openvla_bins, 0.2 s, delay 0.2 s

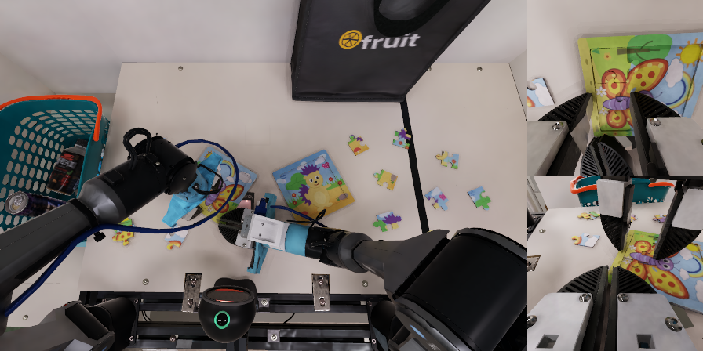R -85 107 557, -90 -9 43, 22 -94 26, 4. L -136 52 574, -1 26 96, 54 -81 23, 47. Camera 585, -1 -28 -96

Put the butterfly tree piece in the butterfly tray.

128 128 128 128 128 128 10 128 128 128 128 129 128 44
